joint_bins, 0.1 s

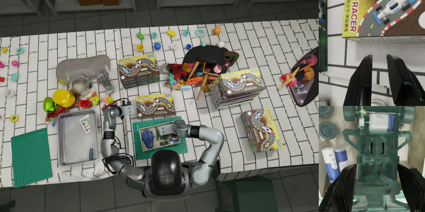R joints -120 -50 94 -19 66 56 37, 243 -45 43, 1 16 -99, 99 11 3, 46. L joints -67 61 -33 32 -8 1 -71, 387 193 54, 40 -51 -76, -91 -13 -39, 17. Camera 73 41 1074, 30 -2 -95, -3 -100 1

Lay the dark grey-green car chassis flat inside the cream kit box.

135 121 126 131 123 111 135 107 128 128 128 128 128 128 128 52
